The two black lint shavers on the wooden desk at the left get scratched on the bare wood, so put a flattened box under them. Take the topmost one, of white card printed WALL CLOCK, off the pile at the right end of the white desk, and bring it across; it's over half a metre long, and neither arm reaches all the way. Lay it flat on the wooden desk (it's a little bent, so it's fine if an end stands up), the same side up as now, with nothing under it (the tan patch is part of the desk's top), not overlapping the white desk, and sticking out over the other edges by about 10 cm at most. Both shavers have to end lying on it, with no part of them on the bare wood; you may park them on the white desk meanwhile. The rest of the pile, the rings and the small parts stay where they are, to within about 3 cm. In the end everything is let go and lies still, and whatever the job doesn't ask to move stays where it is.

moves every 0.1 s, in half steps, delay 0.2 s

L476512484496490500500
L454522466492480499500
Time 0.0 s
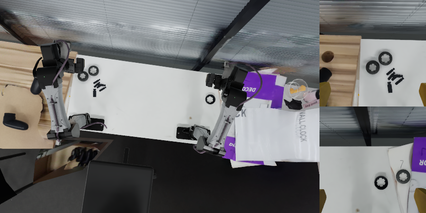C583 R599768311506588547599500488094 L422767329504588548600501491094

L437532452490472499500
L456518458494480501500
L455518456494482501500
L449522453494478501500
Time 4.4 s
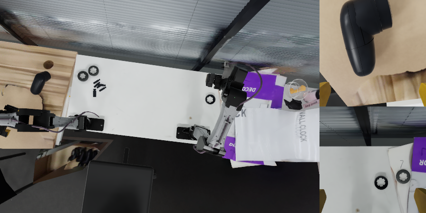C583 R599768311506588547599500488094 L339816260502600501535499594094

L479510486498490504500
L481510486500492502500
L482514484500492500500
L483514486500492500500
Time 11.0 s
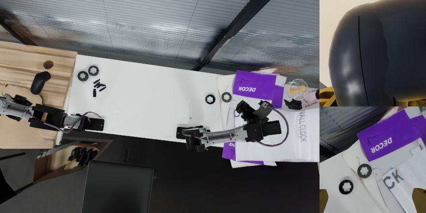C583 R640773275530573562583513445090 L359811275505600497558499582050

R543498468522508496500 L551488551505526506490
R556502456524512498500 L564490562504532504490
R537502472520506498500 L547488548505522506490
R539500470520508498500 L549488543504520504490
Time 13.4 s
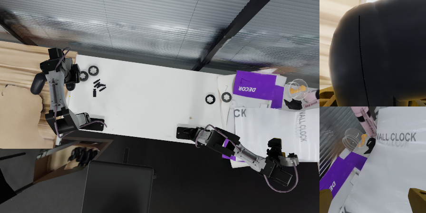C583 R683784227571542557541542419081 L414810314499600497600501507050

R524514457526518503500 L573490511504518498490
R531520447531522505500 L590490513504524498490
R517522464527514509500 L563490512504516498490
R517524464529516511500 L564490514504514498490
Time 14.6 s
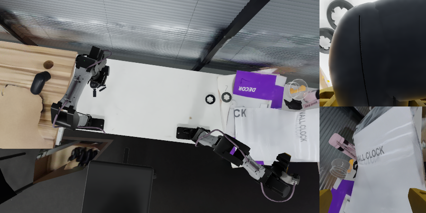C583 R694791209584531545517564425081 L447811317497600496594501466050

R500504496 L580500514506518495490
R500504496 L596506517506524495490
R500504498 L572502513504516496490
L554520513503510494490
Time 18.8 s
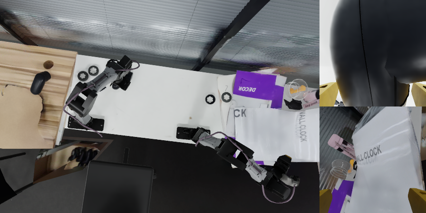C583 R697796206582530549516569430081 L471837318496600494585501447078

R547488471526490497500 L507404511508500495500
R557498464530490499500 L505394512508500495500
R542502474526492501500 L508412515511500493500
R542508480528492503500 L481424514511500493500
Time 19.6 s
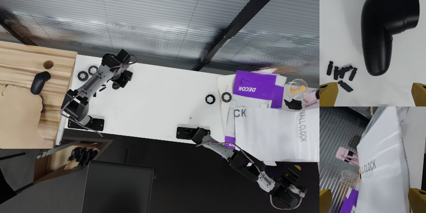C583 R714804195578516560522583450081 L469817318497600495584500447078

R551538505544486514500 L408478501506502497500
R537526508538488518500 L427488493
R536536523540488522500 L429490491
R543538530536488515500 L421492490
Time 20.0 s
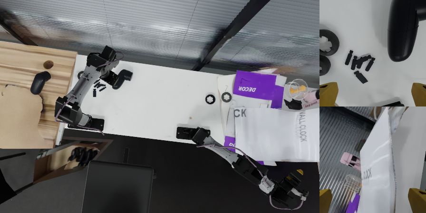C583 R721811191576505565526589463081 L457812320499600498586500449078

R551552533542486518500 L406490489
R539554530543488526500 L431490491
R524534522537492530500 L431490489502504500500
R515500511524498524500 L422492488
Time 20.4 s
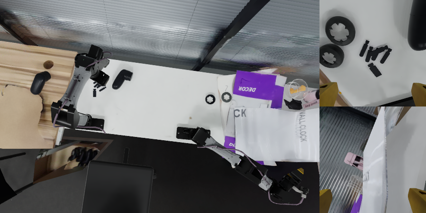C583 R728821194571495570530593477081 L443811319500600499586500449078

R515470505509500507500 L406492487
R512466503 L432492487
R512464503 L432492485500506502500
R512464503 L426492483
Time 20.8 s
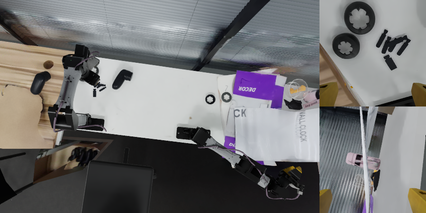C583 R728825195570496571520597487081 L432811319500600499587499450078

R511470505 L410492483
R509476505 L432492485
R508478503 L432492485500506502500
R506478499 L426492485
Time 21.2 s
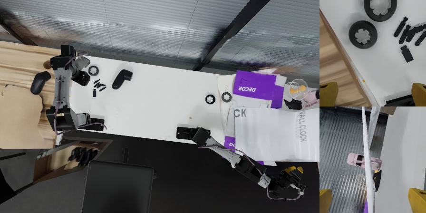C583 R729824195570495572520597487081 L421811319500600499587499451078

R504480496 L410492485
R502482496 L433492491
R502484498 L431492495500506502500
R500488498 L424488500
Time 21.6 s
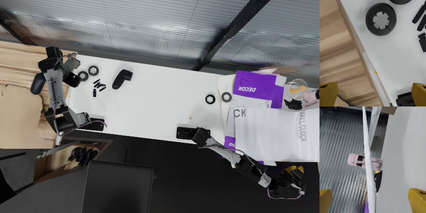C583 R729823196570495572520597488081 L409812316501600499587499451078

R500494498 L407488497
L430488499
R500506500 L431488497502506502500
R500504500 L423488498
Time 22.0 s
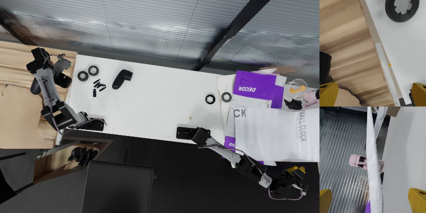C583 R730821196570495571521597487081 L396812315501600498587498451078

R500506500 L407488495
R500504500 L431490497
R500504500 L431490497500504502509
R500504500 L423488496502502502509
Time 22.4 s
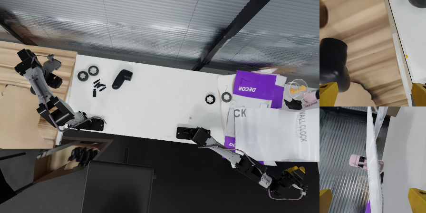C583 R730821196570495571521597487081 L386812315501600498587498451078

R500504500 L413490495
R500504500 L429490493
R500504500 L445496493500504502506
R500504500 L453500493500502500506
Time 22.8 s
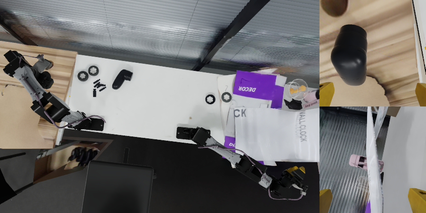C583 R730821196570495571521597487081 L373812315501600499587499451086

R500504500 L457504492
R500504500 L461504494
L467500495
L468496497
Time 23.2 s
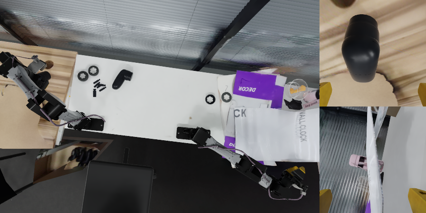C583 R730821196570495571521597487081 L368814314502600498587497450092

L468496499
L470498499
L470498499
L472496499
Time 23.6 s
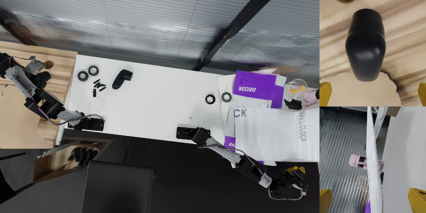C583 R730821196570495571521597487081 L365815314503600498586497450092

L476494498
L480492498
L482492498
L484492498
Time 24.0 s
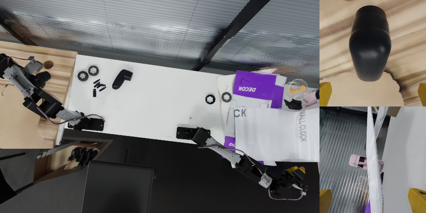C583 R730821196570495571521597486081 L363816314503600497586496449092

L484492500
L484492500
L488494499
L494496499
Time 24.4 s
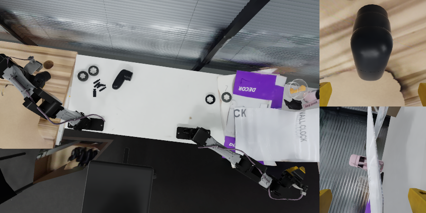C583 R730821196570495571521597486081 L362815314502600498586497450092

hold
hold
hold
hold
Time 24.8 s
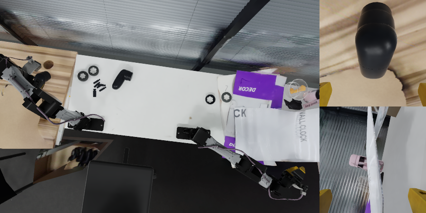C583 R730821196570495571521597486081 L361815313501600499587498450092

hold
R510516515509500493500 L500526500500502500500
R521528530519500484500 L500554500500504500500
R529544545528500499489 L508578495498506498500
R531558549536498521489 L519584486493506493500
R524532536526498516494 L519564486493506493500
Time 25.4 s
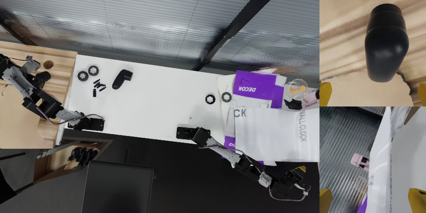C583 R731818198569487572536591482078 L359818315498600502586503449092

R520502524515502505492 L519554488493506495500
R518502516511504505492 L515546490496506496500
R514510515509504505500 L517546490495504494500
R514512517507502505500 L517542490493504495500
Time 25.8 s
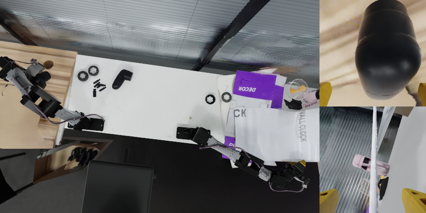C583 R735822205568483572531595492065 L360827315499600501585502447092

R512510519504502504500 L517536490493504495500
R507508513 L517532490495502494500
R503508508 L517532490496502496500
R502506502 L517532490496502496500
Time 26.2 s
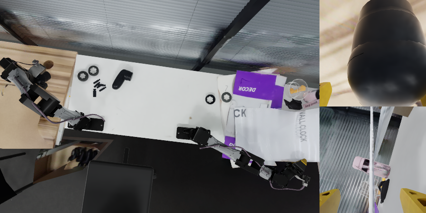C583 R737823207568483571530595494063 L360832315499600501584501446092

L517532490495502494500
L517526490495502494500
L517520490495502494500
L517516490496502496500
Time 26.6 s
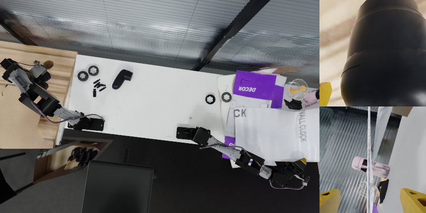C583 R737824207569483571530595494063 L360835315499600501584501446092

R500494502 L517516490
R500490502 L517514490
R500486502 L517512490
R502482502 L512508495
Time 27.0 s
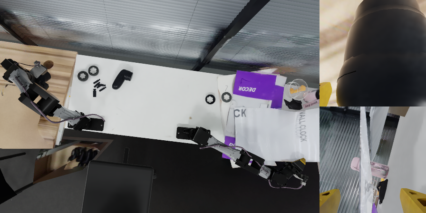C583 R737826207570483570528596496063 L360836314500600500584500446092

R502482502 L508504497
R500486500 L504502500
R500492500
hold
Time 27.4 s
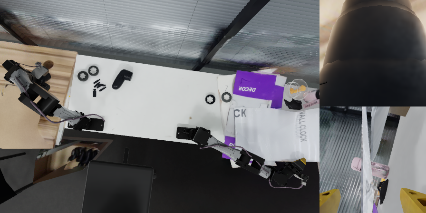C583 R737825208570483570528596495063 L361837313501600499584498446092

hold
hold
hold
R500502500500500500460 L500498500500500500460
R500502498500500500460 L500498500500500500460
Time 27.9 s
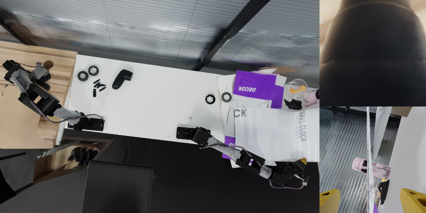C583 R737824208569483570529596495063 L361837313501600498584498446092

R500502498500500500460 L500498502500500500460
R500502500500500500476 L500498502500500500460
R500502500500500500491 L500498502500500500460
R500502500500500500495 L500498502500500500460
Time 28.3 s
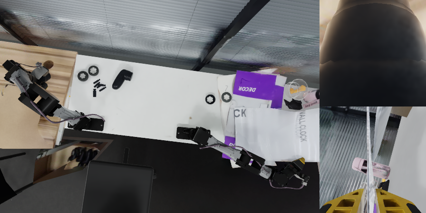C583 R737824208569483570529596495006 L361837313501600498584498446057

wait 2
R494462499 L510452501
R488424499 L520406502
R482386504 L539374512505506506490
R478360506 L545356526513512513490
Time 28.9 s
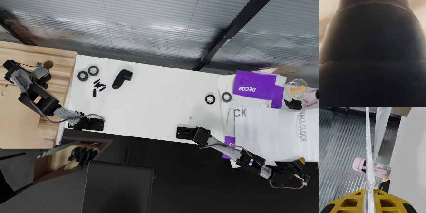C583 R737822208570483570528596496005 L364836311505600495584493446057

R480366518502504496496 L561392524515520513490
R481386528506506495496 L568436519513524509490
R485410534510508497496 L577470510508526503490
R495446527510508501496 L562486500502518500490
